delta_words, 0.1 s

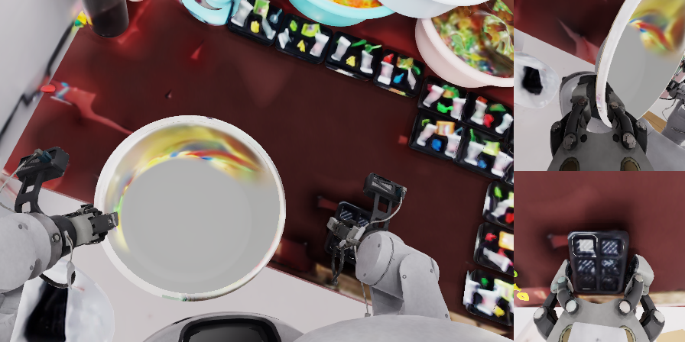R 374 844 154, 14 91 39, 94 1 -35, 101. L -86 734 139, 44 82 36, 84 -52 17, 7. Camera 854, 19 93 30, 98 -20 0

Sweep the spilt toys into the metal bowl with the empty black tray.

R right 2 tipaway 0 close 3 L left 33 down 4 near 56 tipnear 1 close 7
